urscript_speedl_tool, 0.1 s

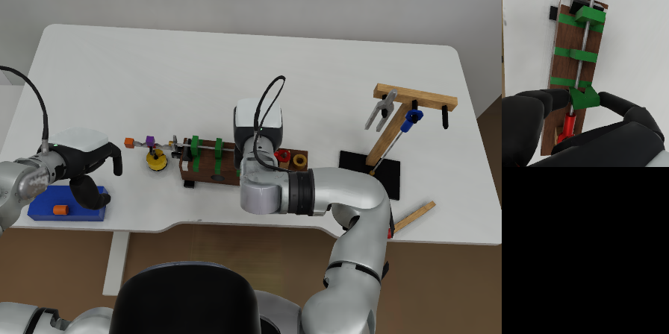R 18 703 421, -12 96 26, -10 -28 96, 30, tips -10 87 192, -11 134 194, -17 98 120, -37 101 116, -58 102 120. L -234 724 324, 19 98 -6, 25 1 97, 44, tips -6 74 201, -4 133 205, 5 92 125, 26 97 121, 46 100 126. Camera 868, 5 89 45, 100 -5 0

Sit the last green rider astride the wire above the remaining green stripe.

speedl(in_tool([0.040, -0.019, 0.052, 0.01, -0.27, 0.34]), a=5) # right
rq_move(225) # right
set_thumb([0.000, 0.000, 0.000]) # right
set_index([0.000, 0.000, 0.000]) # right
set_middle([0.000, 0.000, 0.000]) # right
set_ring([0.000, 0.000, 0.000]) # right
set_little([0.000, 0.000, 0.000]) # right
speedl(in_tool([0.000, 0.000, 0.000, 0.00, 0.00, 0.00]), a=5) # left
rq_move(130) # left
set_thumb([0.000, 0.000, 0.000]) # left
set_index([0.000, 0.000, 0.000]) # left
set_middle([0.000, 0.000, 0.000]) # left
set_ring([0.000, 0.000, 0.000]) # left
set_little([0.000, 0.000, 0.000]) # left
